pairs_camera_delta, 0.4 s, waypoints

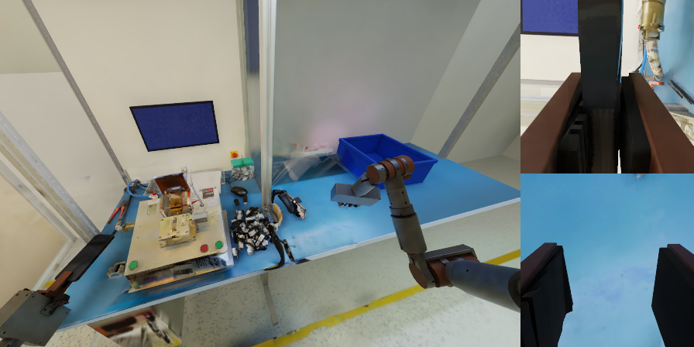R 357 123 745, 13 43 89, 98 11 -19, 32. L -601 324 552, 4 -60 80, 4 80 60, 10. Base. Head 0 34. Camera 684, -2 -82 -57

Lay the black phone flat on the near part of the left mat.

R: position x=+0 y=+0 z=+0 rotation rx=+0.0 ry=+0.0 rz=-0.1 grip=-1 | L: position x=+6 y=+94 z=-43 rotation rx=-0.5 ry=-0.7 rz=+1.7 grip=-10 | base forward=+0 left=+0 turn_left=+0.0 | head pan=+0.0 tilt=-0.1
